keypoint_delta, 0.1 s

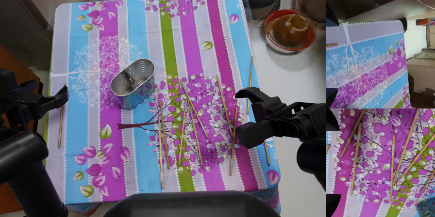R 235 666 204, -28 89 35, -34 -43 83, 94. L -337 652 288, 18 60 78, 98 -4 -20, 94. Camera 769, 0 95 31, 100 0 0

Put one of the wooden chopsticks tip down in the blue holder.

R457529443571497496484532450
